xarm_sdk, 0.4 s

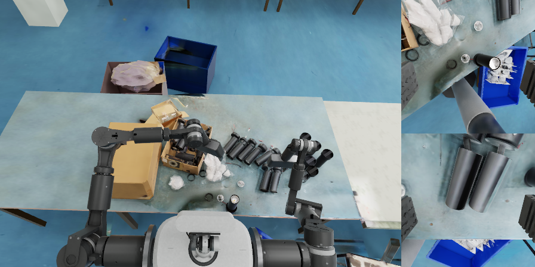R 484 -431 191, 0 1 -100, -2 -100 -1, 80. L 447 -51 405, 2 -35 -94, -49 -82 30, 80. Camera -99 28 1436, 55 -1 -84, 2 -100 3
right.set_servo_cartesian([484.1, -430.5, 191.0, -179.2, 0.0, -1.3])
right.set_gripper_position(850)
left.set_servo_cartesian([446.7, -51.5, 404.6, 162.5, -10.8, -27.5])
left.set_gripper_position(850)

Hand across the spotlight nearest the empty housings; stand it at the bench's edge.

right.set_servo_cartesian([484.1, -430.4, 191.2, -179.2, -0.1, -1.3])
left.set_servo_cartesian([432.4, -66.7, 398.6, 160.5, -10.1, -28.8])
